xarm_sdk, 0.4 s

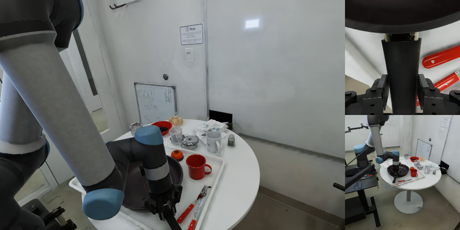R 324 -232 81, -10 -14 -98, 86 -51 -1, 30. Camera 67 -510 611, 71 56 -43, 56 -82 -12
arm.set_servo_cartesian([324.0, -232.2, 80.6, -179.4, 10.1, 59.2])
arm.set_gripper_position(296)

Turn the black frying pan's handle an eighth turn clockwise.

arm.set_servo_cartesian([292.0, -203.3, 82.3, -180.1, 10.1, 48.2])
arm.set_gripper_position(0)
